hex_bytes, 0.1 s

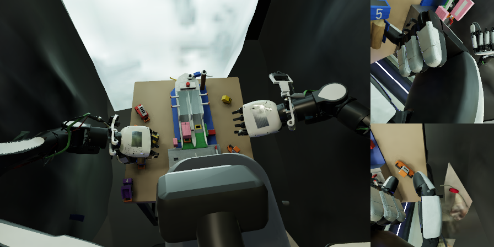R 212 639 353, 1 97 -25, 100 1 9, 27, tips 43 100 66, 46 47 72, 22 75 5, 35 74 -9, 46 75 -28. L -139 739 298, 12 86 -49, 99 -6 13, 23, tips 39 -98 71, 39 -48 73, 22 -73 14, 35 -74 -2, 50 -73 -16. Camera 765, 1 86 51, 100 -1 0

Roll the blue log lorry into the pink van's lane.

800800800800800800AA68008008008008008008008008008008008008008008007FA80D7D67ED810801FFF800800800800800800800800800800800800800800800
